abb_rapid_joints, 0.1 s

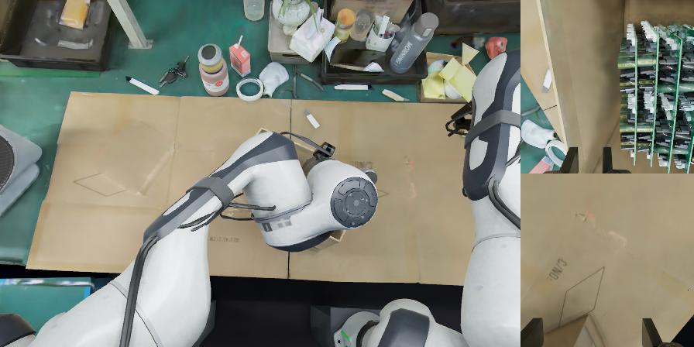R joints 103 22 -129 -119 20 99 21, 456 -442 362, -4 6 -100, -81 -58 0, 77. L joints -15 -8 -35 -126 23 130 51, 408 -96 316, 41 6 -91, -83 43 -35, 22. Camera 164 7 1073, 28 1 -96, 4 -100 0
T_ROB_R: MoveAbsJ [102.5,22.2,-128.7,-118.9,19.8,99.4,21.1], vmax, fine, tool0;
T_ROB_R: g_MoveTo 77.3;
T_ROB_L: MoveAbsJ [-15.4,-7.7,-35.4,-126.0,22.6,130.1,50.8], vmax, fine, tool0;
T_ROB_L: g_MoveTo 22.4;

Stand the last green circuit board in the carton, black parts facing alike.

T_ROB_R: g_MoveTo 77.6;
T_ROB_L: MoveAbsJ [-16.0,-8.9,-35.1,-125.7,19.4,127.9,53.7], vmax, fine, tool0;
T_ROB_L: g_MoveTo 21.9;
